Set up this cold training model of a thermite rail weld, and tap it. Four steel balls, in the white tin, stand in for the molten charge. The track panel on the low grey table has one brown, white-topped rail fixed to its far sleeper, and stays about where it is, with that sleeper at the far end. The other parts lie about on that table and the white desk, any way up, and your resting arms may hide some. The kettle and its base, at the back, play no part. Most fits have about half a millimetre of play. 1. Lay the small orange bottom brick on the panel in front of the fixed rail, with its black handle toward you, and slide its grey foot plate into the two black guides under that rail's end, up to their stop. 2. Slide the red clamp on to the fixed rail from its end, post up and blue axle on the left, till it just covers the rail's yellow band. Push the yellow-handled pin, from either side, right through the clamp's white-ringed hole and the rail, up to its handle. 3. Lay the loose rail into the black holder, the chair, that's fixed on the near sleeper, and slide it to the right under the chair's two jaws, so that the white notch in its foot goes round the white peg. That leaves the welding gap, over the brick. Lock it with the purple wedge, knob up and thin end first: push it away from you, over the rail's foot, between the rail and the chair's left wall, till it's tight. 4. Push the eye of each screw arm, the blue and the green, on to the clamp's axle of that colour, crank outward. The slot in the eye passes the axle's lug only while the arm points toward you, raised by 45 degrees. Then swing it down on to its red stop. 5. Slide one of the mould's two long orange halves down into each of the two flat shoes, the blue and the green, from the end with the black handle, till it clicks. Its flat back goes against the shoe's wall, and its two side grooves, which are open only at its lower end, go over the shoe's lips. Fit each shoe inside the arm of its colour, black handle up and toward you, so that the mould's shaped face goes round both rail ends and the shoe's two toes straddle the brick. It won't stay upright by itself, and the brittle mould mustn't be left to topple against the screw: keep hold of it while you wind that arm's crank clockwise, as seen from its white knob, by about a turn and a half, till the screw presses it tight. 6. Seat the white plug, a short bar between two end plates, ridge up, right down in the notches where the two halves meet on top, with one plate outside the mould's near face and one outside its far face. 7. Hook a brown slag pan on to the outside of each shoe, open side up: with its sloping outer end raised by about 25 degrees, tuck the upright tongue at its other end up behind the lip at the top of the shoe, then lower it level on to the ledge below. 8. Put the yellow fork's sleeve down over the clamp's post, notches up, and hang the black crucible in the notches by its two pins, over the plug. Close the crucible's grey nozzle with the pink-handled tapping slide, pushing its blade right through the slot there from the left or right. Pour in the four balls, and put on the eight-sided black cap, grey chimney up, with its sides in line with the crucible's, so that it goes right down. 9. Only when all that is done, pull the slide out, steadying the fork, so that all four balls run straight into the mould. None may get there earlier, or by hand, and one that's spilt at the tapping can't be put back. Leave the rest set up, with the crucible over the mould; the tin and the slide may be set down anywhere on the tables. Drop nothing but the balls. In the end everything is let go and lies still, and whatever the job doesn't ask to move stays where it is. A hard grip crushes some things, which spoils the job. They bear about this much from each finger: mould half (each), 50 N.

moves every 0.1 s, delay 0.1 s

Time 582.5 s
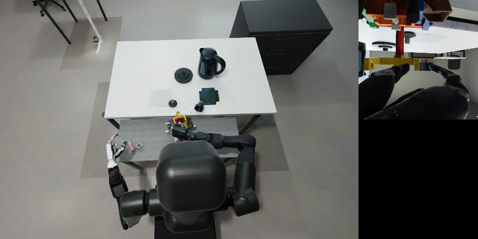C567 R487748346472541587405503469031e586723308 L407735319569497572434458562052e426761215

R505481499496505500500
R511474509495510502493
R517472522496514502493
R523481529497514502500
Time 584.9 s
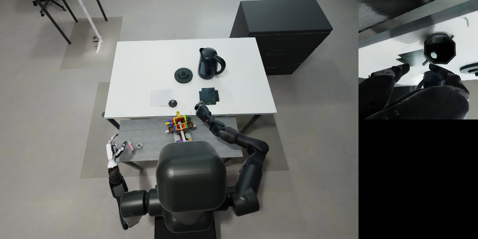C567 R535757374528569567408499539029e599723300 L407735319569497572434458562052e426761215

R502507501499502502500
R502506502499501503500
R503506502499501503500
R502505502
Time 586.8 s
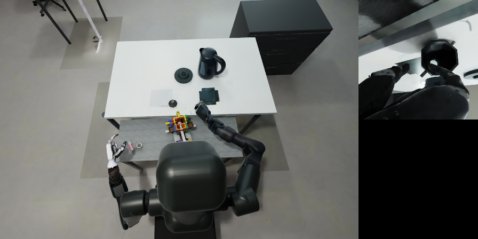C567 R534763379527572564410496542029e595726301 L407735319569497572434458562052e426761215

R500511511
R503510509
R504509507
R501505503
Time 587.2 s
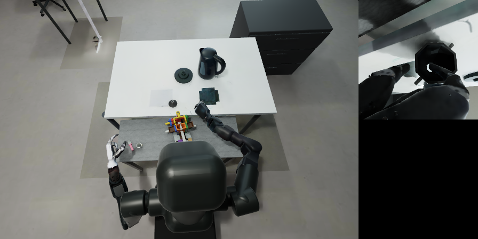C567 R534767383527572564410495542029e592727302 L407735319569497572434458562052e426761215

hold
R499500500500499499473
R499500500500499499473
R500500500500499499495
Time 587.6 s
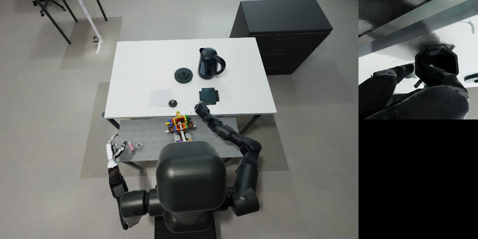C567 R534768383527572564410496542005e592727302 L407735319569497572434458562052e426761215

hold
hold
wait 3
R501495500
R502491500500501500500
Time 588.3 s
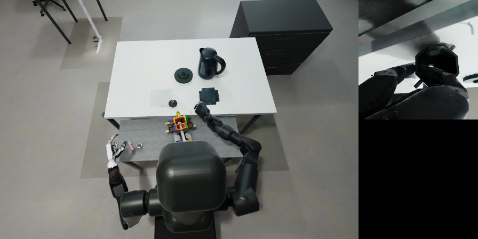C567 R534768383527572564409496541001e592727302 L407735319569497572434458562052e426761215

R502486501
R502483501
R502478502
R501475502
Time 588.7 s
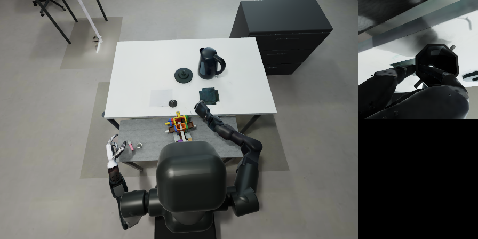C567 R534764383527572564409497541001e593725303 L407735319569497572434458562052e426761215

R501482502
R501490502
R501497500
hold
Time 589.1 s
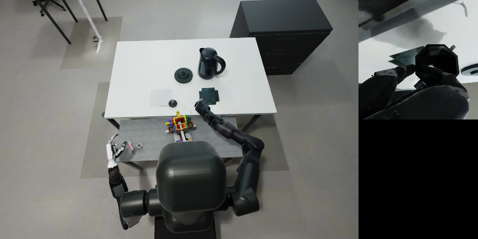C567 R534759383527571565409497541001e594723304 L407735319569497572434458562052e426761215

hold
hold
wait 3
R494488495496501503500 L500500499498503507500
R487476490491502505500 L500500499497506514500
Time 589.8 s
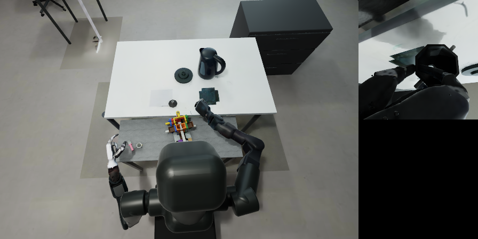C567 R534759382527573563410497542001e594722304 L407735319569498572434458562052e425761215

R481465487490500506500 L499501499496507516500
R479462486491498506500 L498502499496507515500
R483469488493498504500 L499502498497505512500
R485472485491498504500 L499503499497506512500
